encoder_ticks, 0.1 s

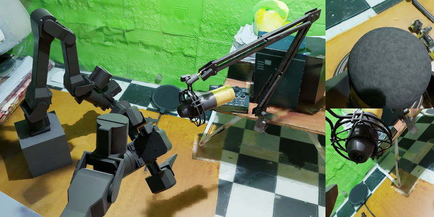R joints 46 38 32 -14 21 48, 237 -145 379, 87 38 -31, 12 -77 -63, 85. L joints 7 108 15 44 -1 -1, 305 344 78, 65 10 -75, 15 -99 0, 60. Camera -22 -620 927, 36 67 -64, 88 -47 0
2566,2476,2417,1887,2284,2596,85,2132,3279,2223,2549,2038,2038,60

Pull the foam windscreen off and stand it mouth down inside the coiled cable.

2566,2476,2417,1887,2284,2596,86,2131,3390,2219,2675,2038,2042,54
